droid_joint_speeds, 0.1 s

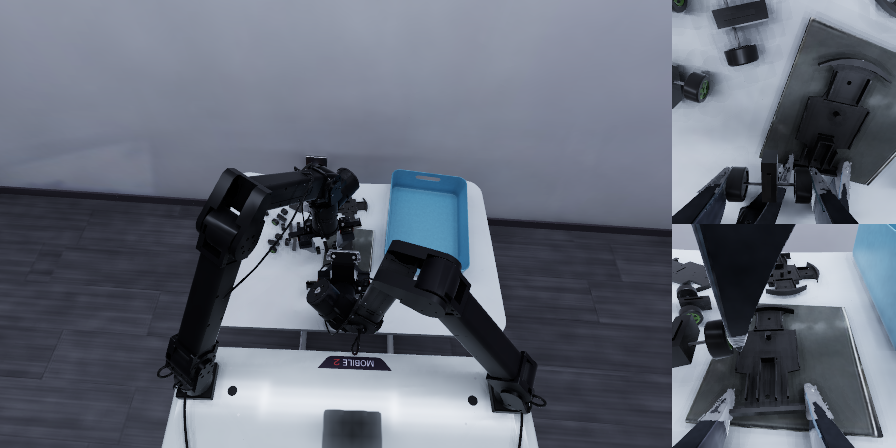R joints 66 136 55 37 58 39, 303 25 14, 91 0 -41, 1 -100 1, 49. L joints -35 126 90 -54 0 -49, 329 68 55, -5 -2 -100, 24 -97 0, 50. Camera -169 36 938, 54 1 -84, 4 -100 1

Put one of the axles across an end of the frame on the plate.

[0.00, 0.00, 0.00, 0.00, -0.01, 0.00, 0.52, -0.17, 0.09, 0.14, -0.05, -0.01, 0.16, 0.55]
